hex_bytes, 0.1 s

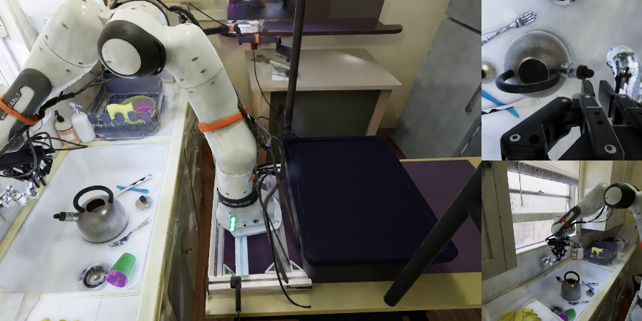R -645 663 638, -1 100 0, -89 -1 -45, 11. Camera 852, 0 67 75, 100 0 0

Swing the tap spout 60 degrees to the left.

7E779F8187D88238E1D28
